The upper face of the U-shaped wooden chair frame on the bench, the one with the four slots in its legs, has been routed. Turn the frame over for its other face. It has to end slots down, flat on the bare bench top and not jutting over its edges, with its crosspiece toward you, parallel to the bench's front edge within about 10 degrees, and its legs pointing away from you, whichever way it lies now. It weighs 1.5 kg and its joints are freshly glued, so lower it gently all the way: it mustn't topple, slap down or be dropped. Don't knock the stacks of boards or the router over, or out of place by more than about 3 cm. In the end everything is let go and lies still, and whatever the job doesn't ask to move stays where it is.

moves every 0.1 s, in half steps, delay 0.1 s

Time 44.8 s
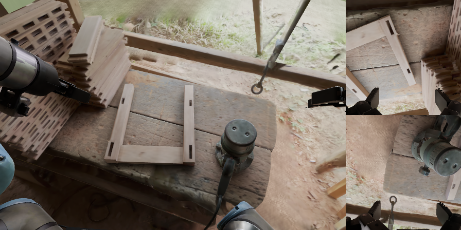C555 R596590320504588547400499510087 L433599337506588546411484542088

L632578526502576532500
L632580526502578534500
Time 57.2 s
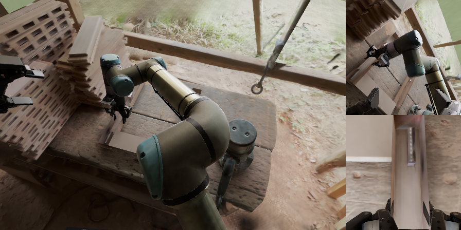C555 R432688371491596474404498526051 L418583328548567557565429529088

hold
R498504500
R498506500
R498506500500500498490
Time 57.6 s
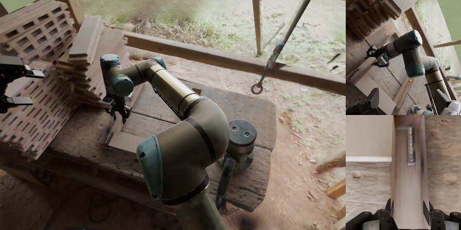C555 R432689371491596474404498526051 L418583328548567557565429529088

R500506500
R500506500
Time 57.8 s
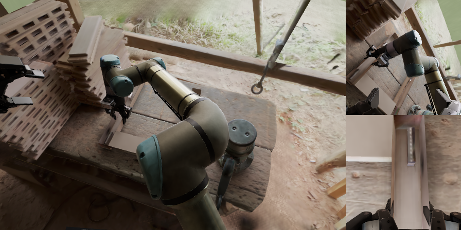C555 R432689371492596474404499526051 L418583328548567557565429529088

R502506500498500498490
R502506500
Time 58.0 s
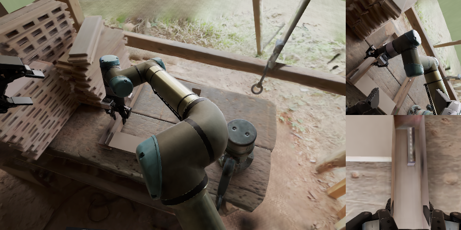C555 R432689371492596474404499526051 L418583328548567557565429529088

R502508500
R500500500
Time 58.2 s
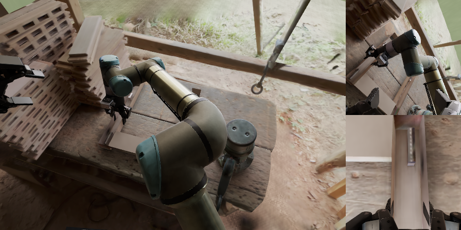C555 R432690371493596473404500526051 L418583328548567557565429529088

hold
R500498498
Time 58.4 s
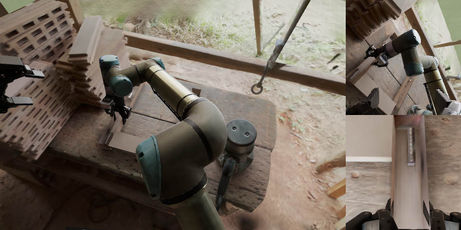C555 R432690371493596473404500526051 L418583328548567557565429529088

R502498498
R502498498500500500537
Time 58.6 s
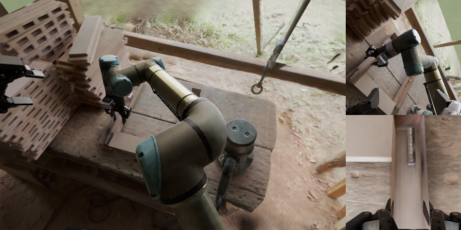C555 R432690371493596473404500526051 L418583328548567557565429529088

R502498498500500500537
R502498498500500500537
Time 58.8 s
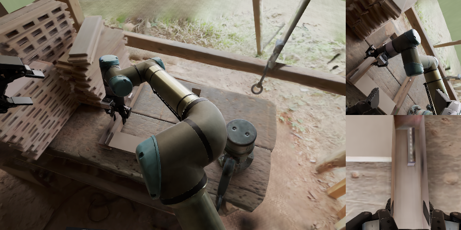C555 R432690371493596473404500526051 L418583328548567557565429529088

R500496500500500500530
R500478500500500500518
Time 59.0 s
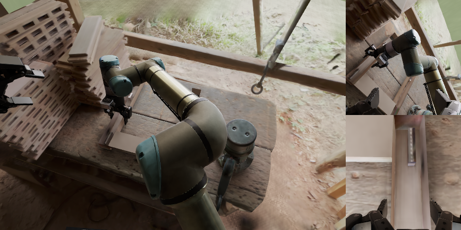C555 R432690371493596473404500526076 L418583328548567557565429529088

R502460500500500500505
R504426496
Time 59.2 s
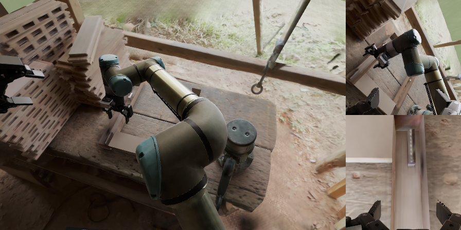C555 R432689371493596473404500526087 L418583328548567557565429529088

R508404495
R515386487
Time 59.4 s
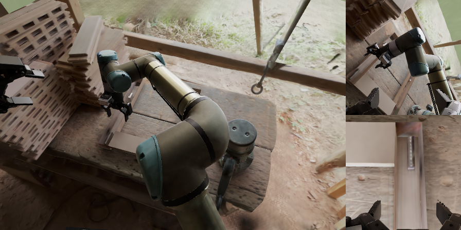C555 R432684370493596473404500526087 L418583328548567557565429529088

R521384482
R530390476
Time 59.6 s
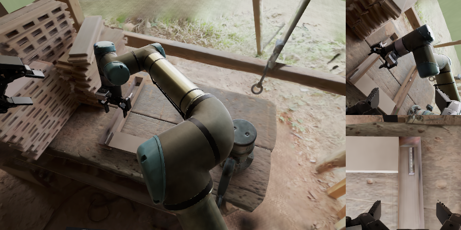C555 R433671369493596473403500526087 L418583328548567557565429529088

R534402472
R532428474
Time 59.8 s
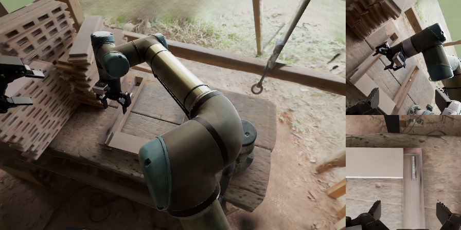C555 R436661366493596473403500526087 L418583328548567557565429529088

R526446480
R515474489
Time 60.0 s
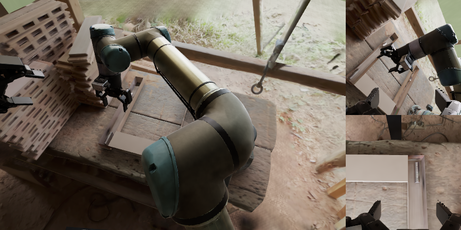C555 R438654364493596473403500526087 L418583328548567557565429529088

R508488497
R504500500
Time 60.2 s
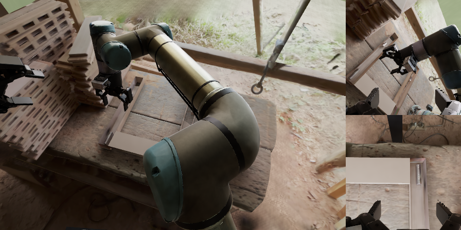C555 R439652363493596473403500526087 L418583328548567557565429529088

hold
hold
hold
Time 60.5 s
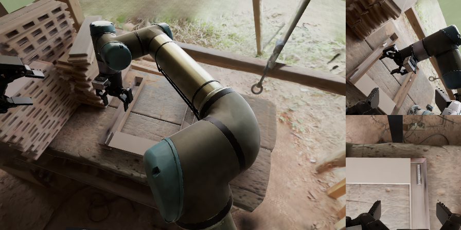C555 R440652363493596473404500526087 L418583328548567557565429529088

hold
hold
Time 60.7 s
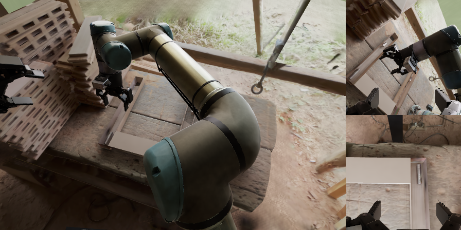C555 R440652363493596473404500526087 L418583328548567557565429529088

hold
hold
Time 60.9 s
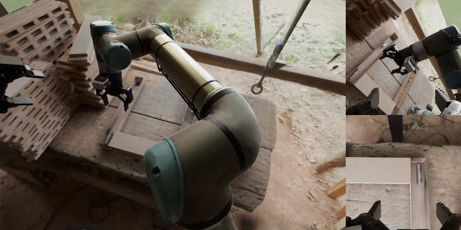C555 R440652363493596473404500526087 L418583328548567557565429529088

hold
hold
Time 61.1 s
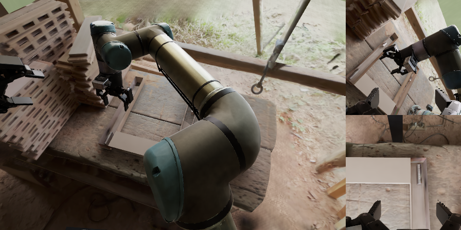C555 R440652363493596473404500526087 L418583328548567557565429529088

hold
hold
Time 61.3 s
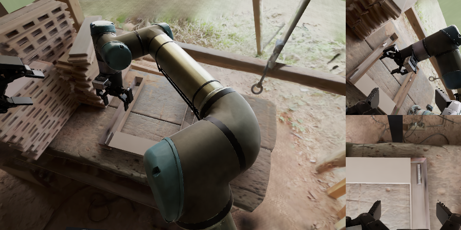C555 R440652363493596473404500526087 L418583328548567557565429529088

hold
hold
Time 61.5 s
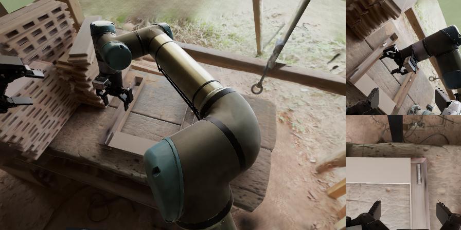C555 R440652363493596473404500526087 L418583328548567557565429529088

hold
hold
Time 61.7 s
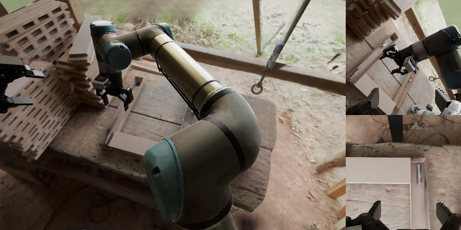C555 R440652363493596473404500526087 L418583328548567557565429529088

done
